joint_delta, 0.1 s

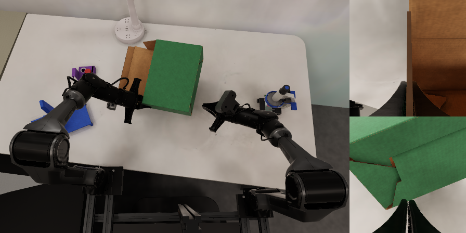R joints 3 86 -37 -87 -48 53, 294 -79 145, 36 79 -49, 91 -42 -2, 0. L joints -1 91 -50 -50 62 -49, 283 141 121, 14 -65 -74, 96 -10 26, 3. Camera -23 2 878, 34 4 -94, 12 -99 0

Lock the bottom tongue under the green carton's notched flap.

L507509473500457631497
